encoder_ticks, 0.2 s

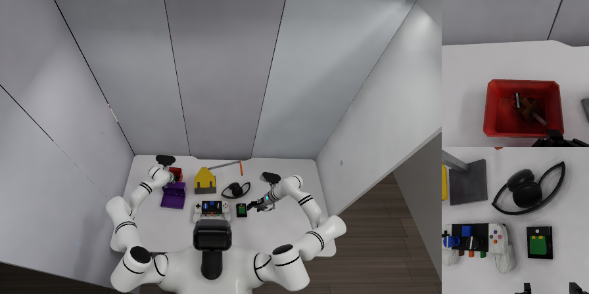R joints 30 77 -106 -87 -97 -84 207, 316 -209 155, 0 37 -93, 0 -93 -37, 52. L joints -51 -89 121 60 127 60 -206, 516 221 109, 41 -6 -91, -12 -99 1, 0. Camera -121 -16 1337, 57 -2 -82, -1 -100 1
2393,2926,840,1063,940,1092,4405,52,1471,1033,3428,2725,3491,2729,-293,0

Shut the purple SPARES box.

2392,2924,840,1061,940,1092,4405,52,1515,1061,3435,2826,3513,2757,-343,0
